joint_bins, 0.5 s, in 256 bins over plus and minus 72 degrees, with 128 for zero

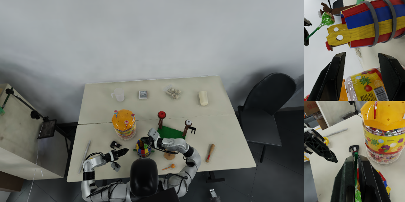R joints -62 -50 11 -25 105 62 -12, 267 21 229, 35 87 -34, 87 -44 -21, 3. L joints -12 61 17 -3 28 -73 -26, 233 122 143, 38 -87 -31, 6 36 -93, 39. Camera -106 -13 1159, 57 -3 -82, -5 -100 0

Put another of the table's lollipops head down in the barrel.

137 137 139 111 105 120 109 0 132 129 118 156 117 130 130 110
